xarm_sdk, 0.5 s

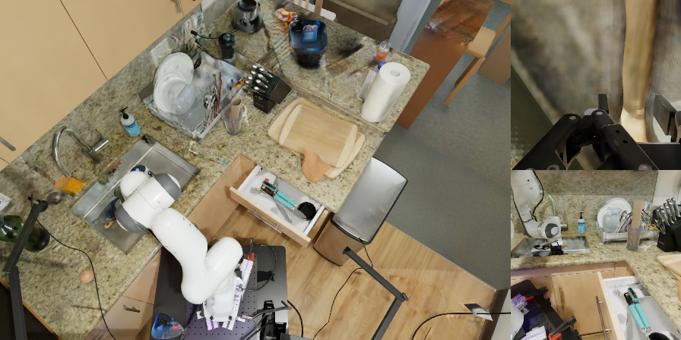R 395 336 27, -8 -5 -100, 90 42 -9, 49. Camera -203 -154 1617, 45 0 -89, 0 -100 0
arm.set_servo_cartesian([394.9, 336.5, 27.5, -174.6, 0.8, 115.3])
arm.set_gripper_position(472)

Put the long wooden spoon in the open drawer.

arm.set_servo_cartesian([397.6, 338.4, 18.1, -174.8, -0.3, 116.2])
arm.set_gripper_position(474)
